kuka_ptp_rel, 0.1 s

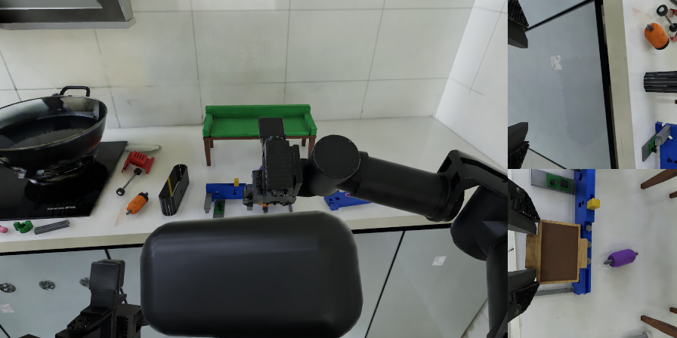R joints -88 -37 76 -111 -142 17 -90, 526 -61 70, 61 -2 -80, -5 -100 -1, 43. L joints 20 16 18 -161 46 79 18, 378 221 -58, 81 -13 -57, -16 -99 -1, 82. Camera -67 20 562, 83 -7 -55, -8 -100 0

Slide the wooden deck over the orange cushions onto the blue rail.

R: PTP_REL {A1 0.20, A2 0.55, A3 0.45, A4 0.09, A5 0.54, A6 -0.63, A7 0.05}
R: GRIP(0.0)
